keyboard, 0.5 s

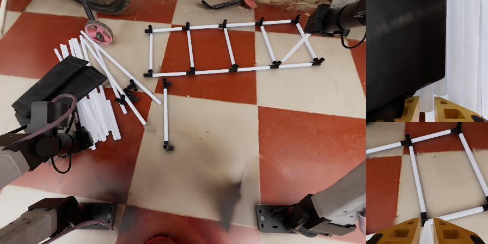R 403 363 479, 6 71 71, 99 7 -15, 10. L -350 531 158, -19 92 33, 91 4 42, 11. Camera 558, -2 92 39, 100 2 0

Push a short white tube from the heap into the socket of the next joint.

R> f2 e1 x10 L> d4 r5 s11 k1 q1 x11
